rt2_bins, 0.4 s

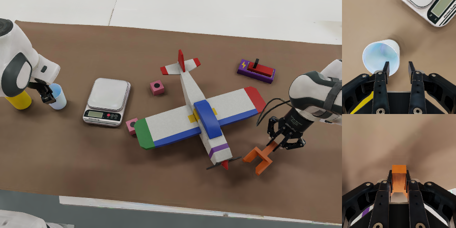R 361 -329 51, -31 29 -90, -69 -73 0, 23. L 449 465 109, 10 7 -99, -83 -54 -12, 36. Camera -4 8 856, 49 3 -87, 9 -100 2

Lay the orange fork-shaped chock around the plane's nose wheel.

0 134 162 123 124 126 83 254 128 128 128 128 128 128 151
